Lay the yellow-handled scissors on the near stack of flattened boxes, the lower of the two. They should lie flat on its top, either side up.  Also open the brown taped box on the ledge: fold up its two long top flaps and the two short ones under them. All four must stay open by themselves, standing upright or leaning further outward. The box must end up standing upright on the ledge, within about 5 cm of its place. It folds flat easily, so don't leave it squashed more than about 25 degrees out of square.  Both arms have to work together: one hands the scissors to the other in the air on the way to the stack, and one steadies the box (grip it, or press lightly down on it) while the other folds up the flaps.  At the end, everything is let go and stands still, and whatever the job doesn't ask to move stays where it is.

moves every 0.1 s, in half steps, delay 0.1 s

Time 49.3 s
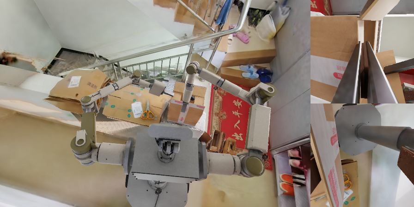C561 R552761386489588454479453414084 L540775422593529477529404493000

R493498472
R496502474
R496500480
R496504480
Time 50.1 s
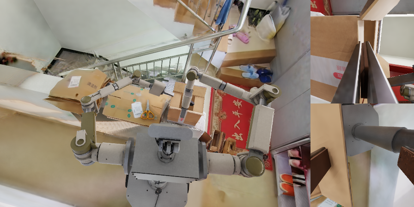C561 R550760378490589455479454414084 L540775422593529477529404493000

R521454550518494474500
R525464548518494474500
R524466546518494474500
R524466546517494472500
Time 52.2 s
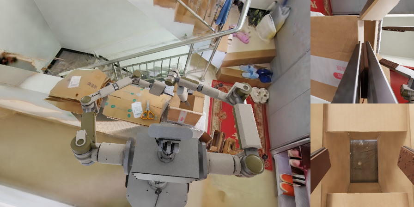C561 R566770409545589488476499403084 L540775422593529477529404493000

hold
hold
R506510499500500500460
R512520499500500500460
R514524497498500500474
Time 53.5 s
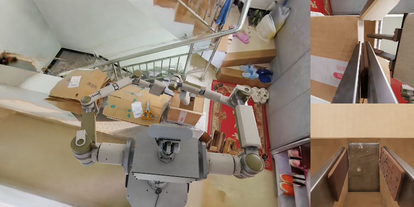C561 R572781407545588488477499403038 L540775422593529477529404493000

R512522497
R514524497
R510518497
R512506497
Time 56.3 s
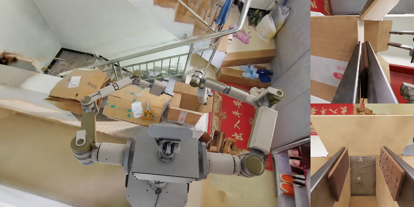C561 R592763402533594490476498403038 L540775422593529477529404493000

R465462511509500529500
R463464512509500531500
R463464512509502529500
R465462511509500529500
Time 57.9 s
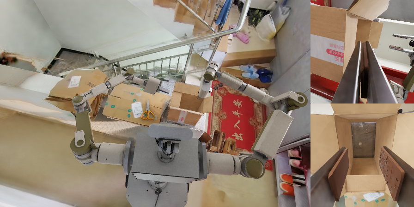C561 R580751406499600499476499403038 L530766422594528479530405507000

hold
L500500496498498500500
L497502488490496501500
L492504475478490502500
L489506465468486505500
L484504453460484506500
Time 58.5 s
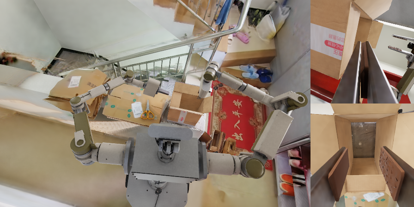C561 R580751406499600499476499403038 L530766418594527480531407521000

L483502445456482504500
L480500440454482504500
L480496436454482502500
L480492438456482502500
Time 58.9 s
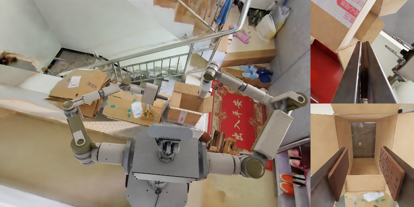C561 R580751406499600499476499403038 L527766406596524485528421555000

L482492441458484502500
L485490449466486501500
L488492461474490500500
L492494477486496499500
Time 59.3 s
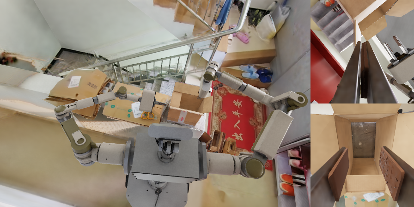C561 R580751406499600499476499403038 L524764394597521490521441578000

L495498492
hold
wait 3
L510502497500500500540
L520504496500498500540
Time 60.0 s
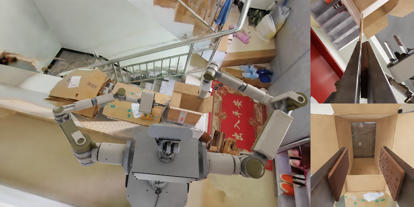C561 R580751406499600499476499403038 L523764392597520491519445581009

L520504496500500500521
L512504497
L510502499
L514502499
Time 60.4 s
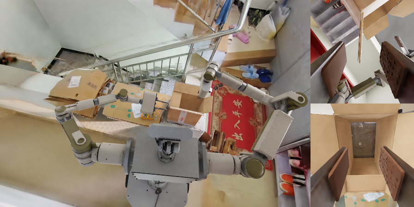C561 R580751406499600499476499403038 L526764392598520491519445581040

L514504499
L512504499
L512502499
L512502497
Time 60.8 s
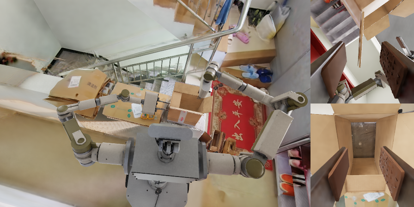C561 R580751406499600499476499403038 L529765391597520491519445581040

L510502497
L508502499
L508502499
L508502499
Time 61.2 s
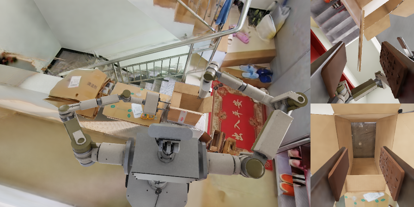C561 R580751406499600499476499403038 L531765391597520491519445581040

L506500499
L506500499
L506502499
L504502500
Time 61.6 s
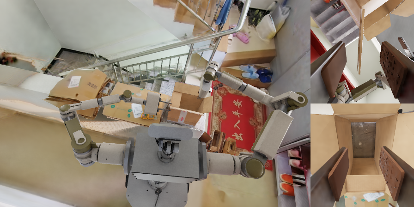C561 R580751406499600499476499403038 L532766391597520490519445581040

L504500500
L506500499
L506502499
L504502500
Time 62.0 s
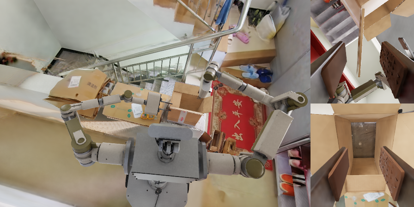C561 R580751406499600499476499403038 L533766391597520490519445581040

L504500500
L504500500
L504502500
L504502500
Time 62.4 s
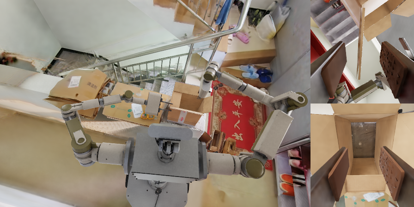C561 R580751406499600499476499403038 L534766391597520490519445581040

L504500500
hold
hold
hold
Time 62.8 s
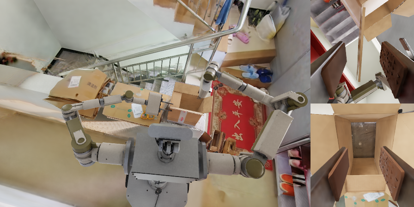C561 R580751406499600499476499403038 L535766391597520490519445581040

hold
L500500500500498500495
L500500500500500500495
L500500500500500500490
L500500502500498500490
L500500498500500500490
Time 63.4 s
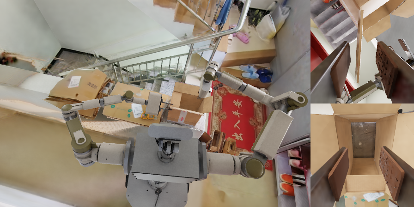C561 R580751406499600499476499403038 L535766391598520491519445581029

L500500500500500500490
L500500500500500500490
L500500500500500500490
L500500500500500500492
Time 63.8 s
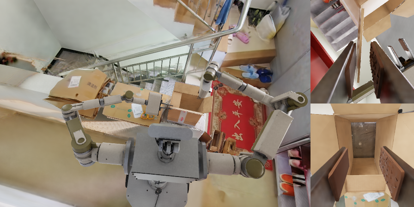C561 R580751406499600499476499403038 L535766391598520491519445581013

L500500500500500500494
L500500500500500500495
hold
hold
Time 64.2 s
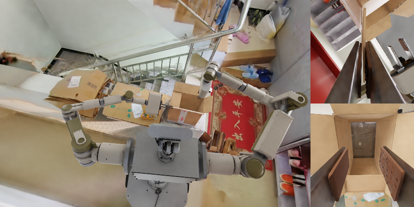C561 R580751406499600499476499403038 L535766391598520491519445581003

hold
hold
L500500500500500500505
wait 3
R494508501500500504500
R480528506503498514500
R465552509504498526500
R455564508505498534500
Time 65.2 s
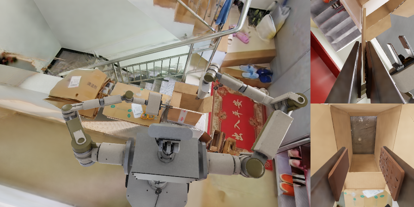C561 R576755407491600501477499403038 L535766391598520491519445581003

R450566507508500537500
R454560506510502539500
R462548502507502533500
R474534498506502526500
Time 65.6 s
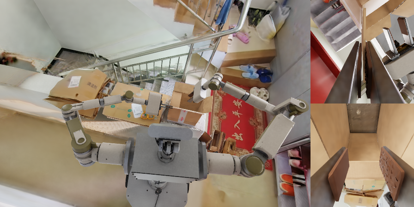C561 R565768409463593508477499403038 L535766391598520491519445581003

R486518499503502516500
R496508498
hold
hold
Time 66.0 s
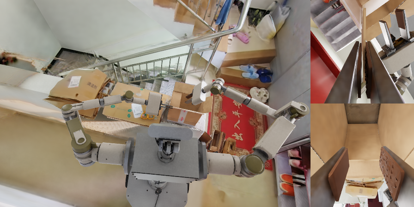C561 R562771409454588510476499403038 L535766391598520491519445581003

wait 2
R496510502
R490522503
R488526503
R486526503
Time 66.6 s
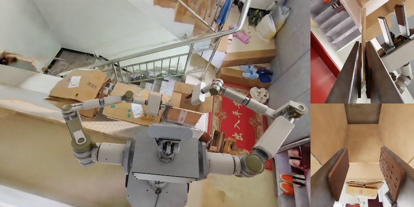C561 R561774409454588511476500403038 L535766391598520491519445581003

R488524501
R488522501
R486524501
R486526501
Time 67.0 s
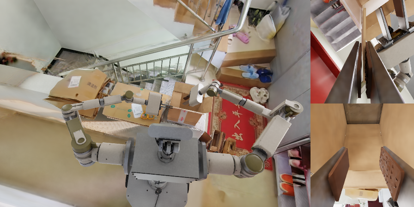C561 R558779410454588511476500403038 L535766391598520491519445581003

R490522501
R490520501
R488522503
R486524503
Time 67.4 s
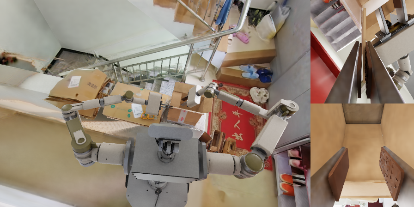C561 R556784411454588511476500403038 L535766391598520491519445581003

R488522501
R486514501
R484508503
R490494501
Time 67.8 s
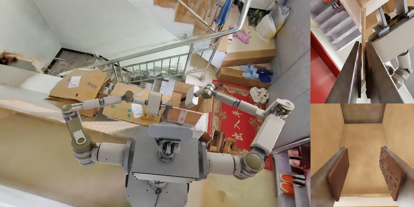C561 R553788411454588511476499403038 L535766391598520491519445581003

R496480500
R500470502
R502464500
R496462500
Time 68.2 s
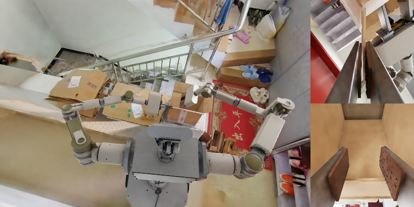C561 R552783412454588511476499403038 L535766391598520491519445581003

R490462503
R480458506
R472456507
R465460509
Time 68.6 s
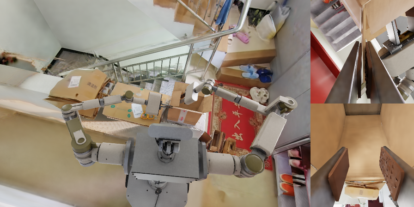C561 R550775412455588510476499403038 L535766391598520491519445581003

R459464510
R467474507
R472484507
R474486506
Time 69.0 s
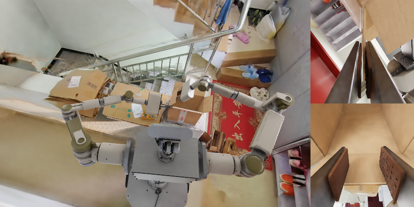C561 R542768414454588510476499403038 L535766391598520491519445581003

R482490504
R482498504
R474504506
R472506505
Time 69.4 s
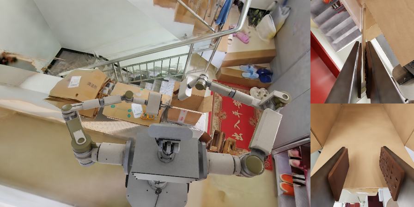C561 R538767415454588511476499403038 L535766391598520491519445581003

R478506504
R480508504
R476512504
R484510503
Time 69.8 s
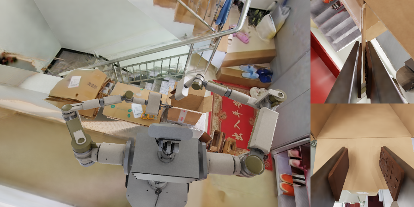C561 R533768416454588511476500403038 L535766391598520491519445581003

R524472494499500488500
R555436485496500476500
R569430486496500476500
R579440485496500478500
